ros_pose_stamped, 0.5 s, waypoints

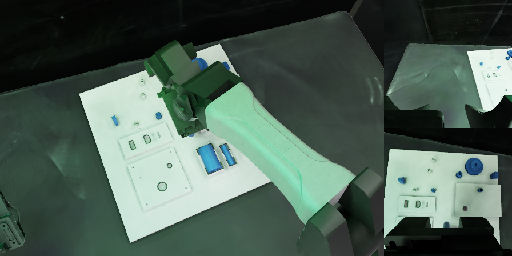R 448 -99 100, 41 1 -91, 12 -99 4, 13. L 340 254 222, 76 1 -66, 1 -100 0, 73. Camera 157 -8 767, 40 -13 -91, -31 -95 0
right_pose: {position: {x: 0.4479, y: -0.0991, z: 0.1002}, orientation: {x: 0.975, y: 0.065, z: 0.211, w: 0.006}}
right_gripper: {position: 0.0127}
left_pose: {position: {x: 0.3403, y: 0.2542, z: 0.2224}, orientation: {x: -0.910, y: -0.006, z: -0.415, w: 0.002}}
left_gripper: {position: 0.0731}

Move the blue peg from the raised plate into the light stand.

right_pose: {position: {x: 0.3793, y: -0.0167, z: 0.1116}, orientation: {x: 0.979, y: 0.056, z: 0.196, w: 0.012}}
right_gripper: {position: 0.0000}
left_pose: {position: {x: 0.3402, y: 0.2542, z: 0.2221}, orientation: {x: -0.910, y: -0.005, z: -0.414, w: 0.002}}
